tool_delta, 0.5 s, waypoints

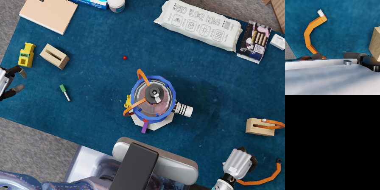R 379 1269 -49, 41 91 -5, 32 -10 94, 41, tips -23 76 135, -29 134 135, -29 84 76, -47 87 73, -63 88 64. L -388 1052 222, 72 69 8, 29 -41 87, 22, tips 32 86 132, 37 128 131, 36 85 76, 53 87 71, 71 91 66. Camera 1363, 0 99 17, 100 0 0

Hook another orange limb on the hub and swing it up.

R520435544516486508508t500501500i500499500 L500500500500500500506t500500500i500500500
